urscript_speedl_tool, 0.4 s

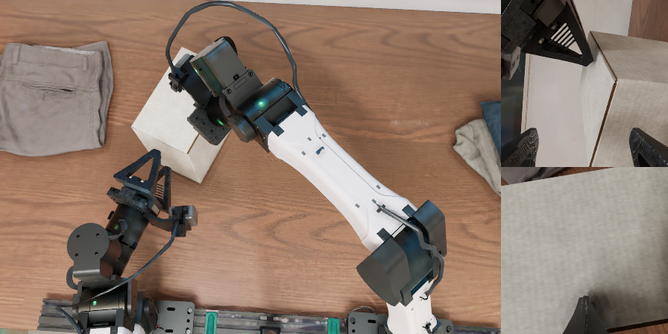R -88 704 324, -47 81 35, 60 1 80, 0. L -156 695 218, 38 9 92, 10 98 -14, 59. Camera 921, 0 96 30, 100 0 0

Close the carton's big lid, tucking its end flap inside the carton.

speedl(in_tool([-0.015, 0.000, 0.019, 0.00, 0.00, 0.00]), a=5) # right
rq_move(255) # right
speedl(in_tool([0.001, -0.001, 0.000, 0.00, 0.00, -0.01]), a=5) # left
rq_move(92) # left
